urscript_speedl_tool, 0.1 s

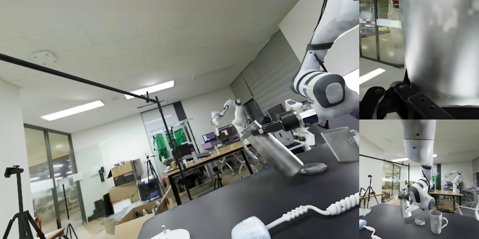R 322 32 616, -91 -1 41, -41 2 -91, 80. Camera 263, 8 -21 97, 94 34 0

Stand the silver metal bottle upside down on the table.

speedl(in_tool([0.000, -0.003, 0.002, 0.00, 0.00, 0.00]), a=5)
rq_move(142)
